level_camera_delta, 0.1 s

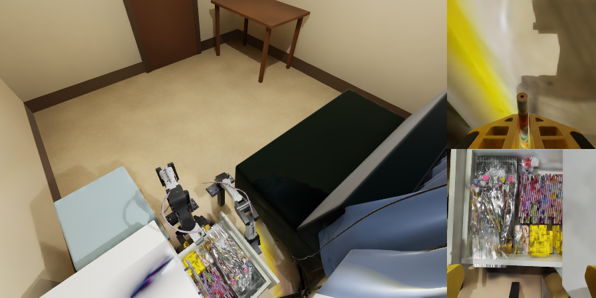R -124 1008 292, 31 88 -37, -77 0 -64, 94. L 228 1599 427, 31 93 20, -94 33 -7, 6. Camera 1636, 0 78 63, 100 0 0

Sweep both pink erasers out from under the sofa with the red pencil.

R500500500500500500500 L521503488500527506494
